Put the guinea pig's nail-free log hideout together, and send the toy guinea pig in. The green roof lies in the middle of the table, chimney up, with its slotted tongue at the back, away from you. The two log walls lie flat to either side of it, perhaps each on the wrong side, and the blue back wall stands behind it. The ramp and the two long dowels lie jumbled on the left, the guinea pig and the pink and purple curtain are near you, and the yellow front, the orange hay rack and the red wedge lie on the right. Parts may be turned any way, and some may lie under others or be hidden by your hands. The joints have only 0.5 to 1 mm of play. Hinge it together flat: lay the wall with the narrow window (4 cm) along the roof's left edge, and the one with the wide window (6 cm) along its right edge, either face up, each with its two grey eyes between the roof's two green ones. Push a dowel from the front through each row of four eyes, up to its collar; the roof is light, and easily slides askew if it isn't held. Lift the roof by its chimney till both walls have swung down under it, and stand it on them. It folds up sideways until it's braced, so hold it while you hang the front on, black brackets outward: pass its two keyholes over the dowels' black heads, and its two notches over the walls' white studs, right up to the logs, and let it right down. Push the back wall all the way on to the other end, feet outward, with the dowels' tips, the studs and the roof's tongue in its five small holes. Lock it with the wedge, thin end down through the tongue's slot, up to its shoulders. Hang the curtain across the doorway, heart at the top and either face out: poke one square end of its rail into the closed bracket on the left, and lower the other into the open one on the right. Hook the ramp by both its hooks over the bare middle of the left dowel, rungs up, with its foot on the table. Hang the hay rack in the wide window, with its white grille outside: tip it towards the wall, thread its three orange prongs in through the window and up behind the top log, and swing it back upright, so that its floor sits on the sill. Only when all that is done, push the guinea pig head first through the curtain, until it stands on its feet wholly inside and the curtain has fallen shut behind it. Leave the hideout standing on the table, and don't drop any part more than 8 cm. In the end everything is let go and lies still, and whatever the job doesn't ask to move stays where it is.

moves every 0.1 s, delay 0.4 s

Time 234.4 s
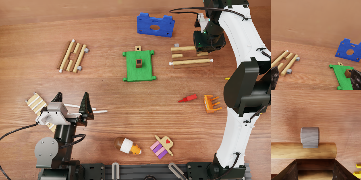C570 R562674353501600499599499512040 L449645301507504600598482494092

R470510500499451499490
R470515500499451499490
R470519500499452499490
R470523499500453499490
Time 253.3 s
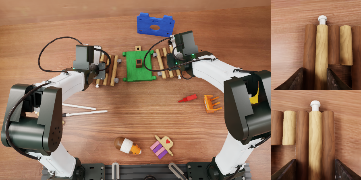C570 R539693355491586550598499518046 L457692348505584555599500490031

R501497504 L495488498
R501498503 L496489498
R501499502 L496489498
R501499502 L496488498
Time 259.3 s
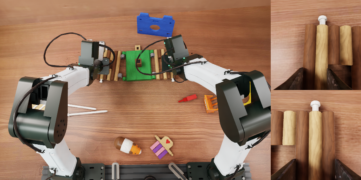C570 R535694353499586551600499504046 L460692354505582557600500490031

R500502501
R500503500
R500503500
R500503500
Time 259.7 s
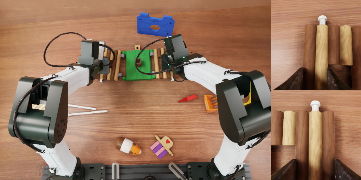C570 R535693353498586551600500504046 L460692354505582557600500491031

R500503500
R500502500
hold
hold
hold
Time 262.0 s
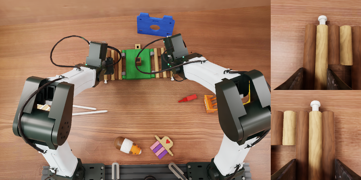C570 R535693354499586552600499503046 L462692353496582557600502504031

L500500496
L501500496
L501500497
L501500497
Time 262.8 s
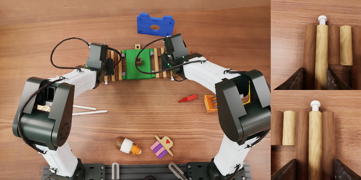C570 R535693354499586552600499503046 L462693352496582557600500507031

hold
L500499501
L500499502
L500499503
L499499505
L499499505
L498499505500502500490
L499499505
L499499505
L499499505
L498499505
L499499504
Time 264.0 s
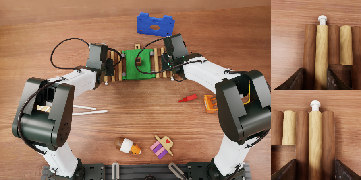C570 R535693354499586552600499503046 L462693351496582557600500507031

L501499504
L501499504
L501499504
L501500503
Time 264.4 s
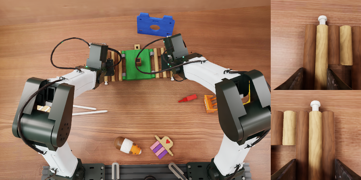C570 R535693354499586552600499504046 L462693351496582557600501505031

L501500503
L500501502
L500500502
hold
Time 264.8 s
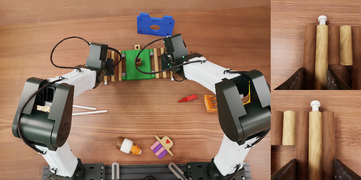C570 R535693354499586551600499504046 L462693352496582557600502504031

hold
hold
R500500500500499500517 L500500501500499500517
R501501500500499500517 L500500501500499500517
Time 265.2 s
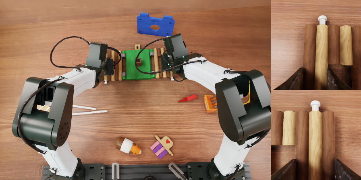C570 R535693354499586551600499504046 L462693352497582557600501504031

R501501500500499500515 L500500500500499500515
L498503497
R502501499 L497503497
R502501499 L497503497
R501490500501500500500 L498492497501499501500
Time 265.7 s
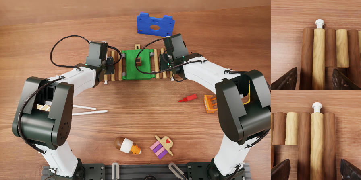C570 R534693354498586551600500504062 L463692353498582557600500503047

R500478500502500500500 L498482498502499500500
R501472499501501500500 L497470496
R500464500501501500500 L498456496503499500500
R498465506504501501500 L488445486501501503500
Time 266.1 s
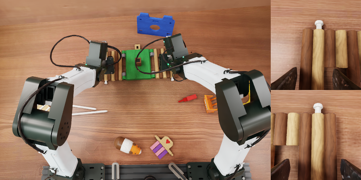C570 R534693354497586551600500505062 L463692353499582557600499503047

R497470509506501501500 L478441476497503506500
R497478507505501501500 L469441467493506508500
R498482506504501501500 L465442466490509509500
R498482506504501501500 L466445465487513508500
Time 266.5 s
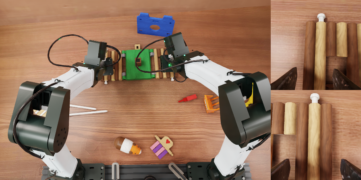C570 R535691351499588547600498505062 L462688349498585553600501503047

R498482506504501501500 L467448465486515507500
R498484506504501501500 L468450464485517503500
R499488504503501500500 L469452463484518501500
R500495502 L470453464486518498500
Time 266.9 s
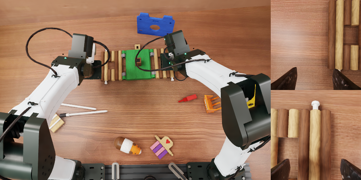C570 R535689352499588548600499505062 L452673334492593536600509500047

R501500500 L471454464489518496500
L474460467492516495500
L477464471495514495500
L487475484499511496500
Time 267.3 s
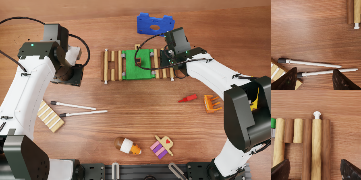C570 R534684353498586551600499505062 L441660319492599511599510486047

L495484494503508497500
L500491498503506498500
L501492497503504499500
L500492497503503499500
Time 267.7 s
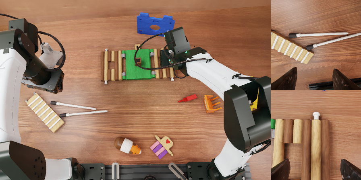C570 R535684353499586551600499504062 L432649308497600497597502476047

L500492497503502499500
L500493497
L500495498
L500497500
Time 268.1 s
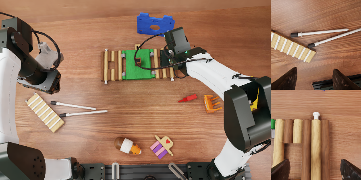C570 R535684353499586551600499504062 L431648308499600498596501471047

L500499500
hold
hold
hold
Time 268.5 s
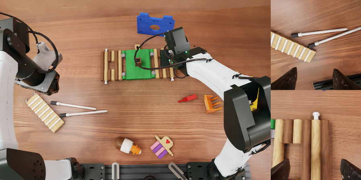C570 R535684353499586551600499504062 L431646307499600500595501469047

L498517497498511503500
L497534495497522507500
L496542490494533510495
L495542488492539512495
L495536490492543513493
L495533490492544514495
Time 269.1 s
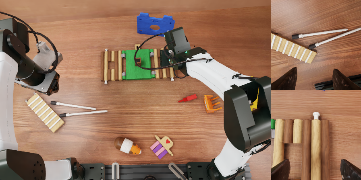C570 R535684353499586551600499504062 L431648308499600502594502465047

L494531490491545514493
L494531489490545514495
L494532489489545515495
L494533489488544515500
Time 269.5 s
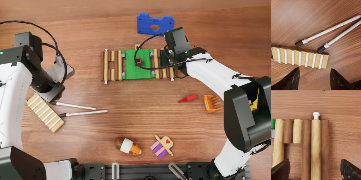C570 R535684353499586551600499504062 L430660306489599501575509435040

L494538488485544515500
L493542486482543515500
L494543485483537513500
L494544484484531511500
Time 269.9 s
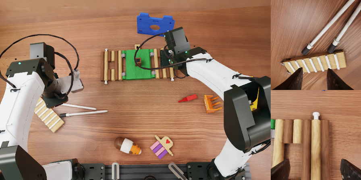C570 R535684353499586551600499504062 L430670305479598504539512409032

L496536490489521508500
L498527496494513506500
L499518496496507504500
L500514491495504504500
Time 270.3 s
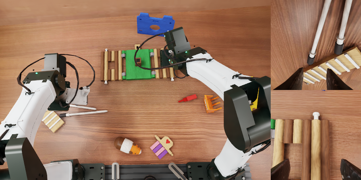C570 R535684353499586551600499504062 L428681304469595507500507400032

L500513489494503503500
L500512490494502503500
L500512490494502502500
L500512490495501502500
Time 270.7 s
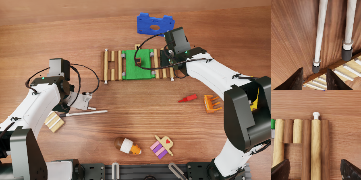C570 R535684353499586551600499504062 L427686305466594510487506401032

L501509492496501502500
L500505495497501502500
L500502498
L499501499
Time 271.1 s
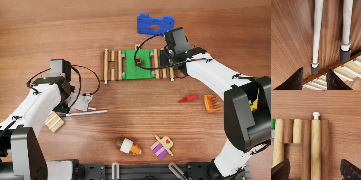C570 R535684353499586551600499504062 L427687304465593508486503401032

L500501499
hold
hold
hold
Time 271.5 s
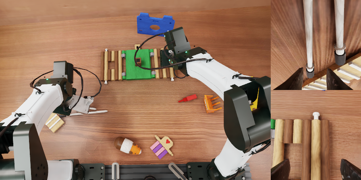C570 R535684353499586551600499504062 L427689302464593506485500401032

hold
L500501500500499499500
L499502500
L499506502
L499509503
L499511503
L500511502
L500510502
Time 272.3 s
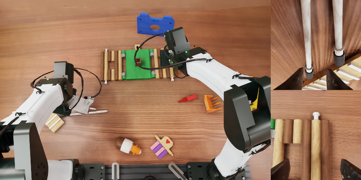C570 R535684353499586551600499504062 L427689302463593505485500401032

L500509502
L500508502
L500508502
L500507501
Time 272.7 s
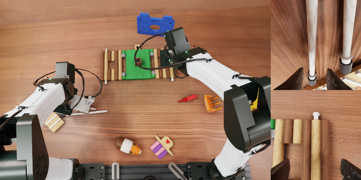C570 R535684353499586551600499504062 L427693303463593506485500401032

L500505500
L500502500
hold
hold
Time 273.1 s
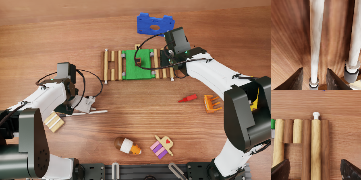C570 R535684353499586551600499504062 L427696304463593505485500401032

hold
L500501501501500500469
L500501500501500500469
L500500499500500500492
L501500499500500500494
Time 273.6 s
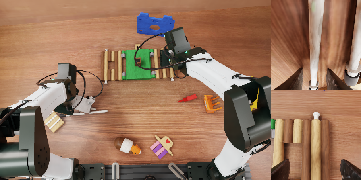C570 R535684353499586551600499504062 L427696304463593505485499401032

L501500499500500500494
L500500499500500500494
hold
hold
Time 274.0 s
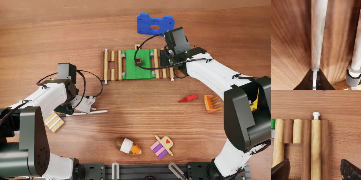C570 R535684353499586551600499504062 L427696305463593506485500401007

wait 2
R521500496498502500500 L509483504502499500494
R542500493495504499500 L518466509505499500494
R560491489495507499500 L540456510508497498494
R568478489497509500500 L557451517513495497494
R565466488500511501500 L567462505512488494494
R563465485500512501500 L569474494511481491494
R562471477498513501500 L569484488511469486494
R562475473497514502500 L571489487512461483494
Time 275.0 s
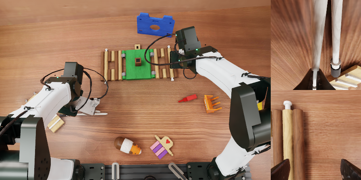C570 R548686351504590544600497497062 L435690301464593503482496402007

R561476470497515502500 L570493491511453481494
R561477469497516503500 L568496493507449481494
R560477469497516503500 L567499497502447484494
R561475472498516503500 L567503498497447487494
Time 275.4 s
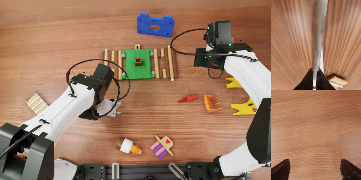C570 R570677345510592539598497481062 L456684296468595502494500400007

R561475477499514503500 L569504501494447491494
R562477479500513503500 L570503503492447495494
R556478482501510503500 L573503507492449498494
R551479484501508503500 L574503510492451501494
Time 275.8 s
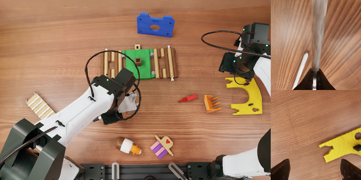C570 R591674332514596526592496461062 L476685293482598496536503407007

R547476487502506501500 L570502511493457503494
R545475488503505500500 L566501512493463504494
R530481494503502500500 L563500513494469504494
R515488499503499500500 L562501515496473504494
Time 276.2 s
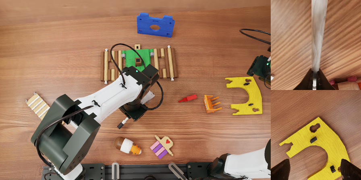C570 R612668323515597518584497445062 L496688294489597480575495434007

R504496502502497501500 L548507511497479504494
R501498503 L534514506498484504494
R501498503 L518511503498490503494
R501497503 L511507503499493501494
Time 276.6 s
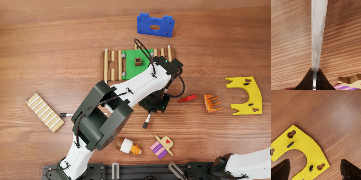C570 R625662318517597518579498439062 L514691297490594468593496462007

R501497502 L509501503501496499494
R502497501 L509500504501497498494
R502498500 L508500504
L508499504
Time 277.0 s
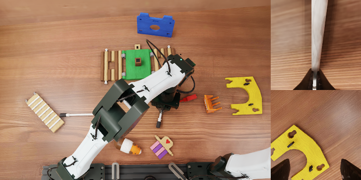C570 R625662319516597519580499440062 L523695299490593464597500475007

L508499504
L508499504
L508499504
L506499504
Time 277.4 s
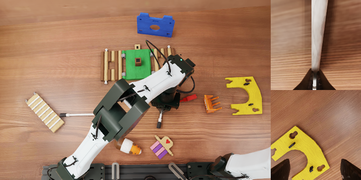C570 R625661319515597520581500441062 L523696298490592463597501477007

L504500502
L502500501
hold
hold
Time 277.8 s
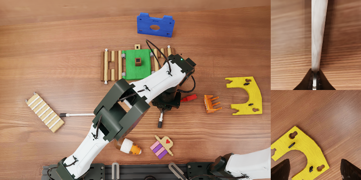C570 R625661319515597520581500441062 L524696299492593463598500478007

hold
R481501503501494500500 L501500500500501500522
R463502505502488500500 L500500500500501500522
R442506509503478502500 L500488502501500500515
R428507512503470504500 L498476503502500499500
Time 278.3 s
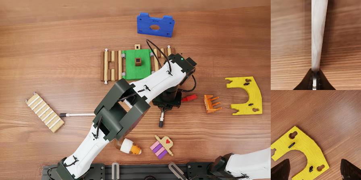C570 R625661319515597520581500441062 L524696299492593463598500479007

R424508515504465505500 L490466504502501497500
R423510516504462505500 L483458505503503495500
R424506516506460505500 L463453505503508489500
R426499517508458504500 L443455505503513485500
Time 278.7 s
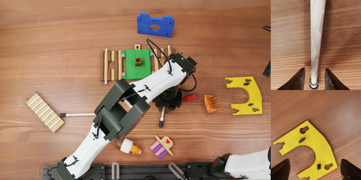C570 R615663322511597523588501452062 L525695299492593463598500478027

R426498515509457505500 L430467503504520480500
R426500513509457505500 L429478499506526475500
R426504511508457506500 L434487492508533474506
R425508509507457506500 L440492490511536473506
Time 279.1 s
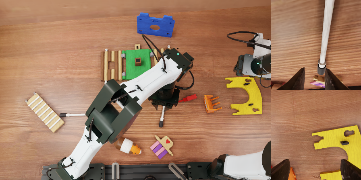C570 R592665329496596528599507490062 L519686299495593464597496476027

R425511510507456506496 L447496490515538473505
R425508512508456507500 L449498489518539474500
R425503514510457508500 L450499489521539477500
R424501516512457508500 L451500489524540480500
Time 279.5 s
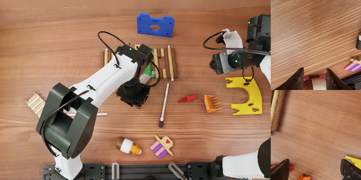C570 R570664335479592532594510533062 L496680300510595469588477458032

R422502515513457509500 L450501489527540483500
R421504514512458510500 L448501489529540486500
R422507511511460510500 L448503489527537490500
R423508509511461511500 L450505489525535492500
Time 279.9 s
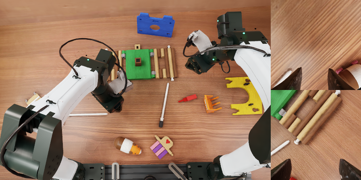C570 R547668340461589523570512571059 L479681299526595481563468429035

R429509507509466510500 L457506490521531495500
R435510505508470510500 L464506491519527496500
R446512504507476509500 L480512494514520497500
R454514503506481508500 L493520493509514498500
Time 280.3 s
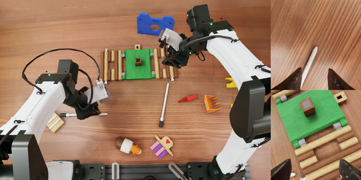C570 R524671346446583513534507594059 L461681296535594496536483408035

R470518499503487505500 L502517491503509498500
R482522496501492504500 L503510488499505497500
R489515495500495503500 L503504491500503498500
R492509493499497502500 L503503492
